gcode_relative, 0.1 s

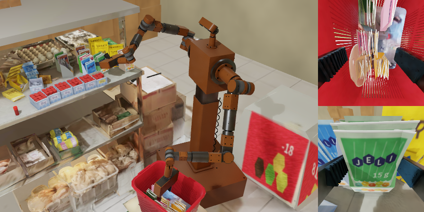R 656 -292 79, 52 -79 -31, -84 -55 0, 74. L 497 488 -430, 6 -12 -99, -87 -48 1, 81. Camera 906 1538 957, -28 -78 -56, -94 34 0

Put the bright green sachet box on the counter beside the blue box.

T1 G91 G1 X0.4 Y-0.4 Z-2.8 A0.0 B0.0 C0.0 S69.3
T2 G91 G1 X-0.8 Y-0.9 Z0.6 A0.0 B0.0 C0.0 S80.3
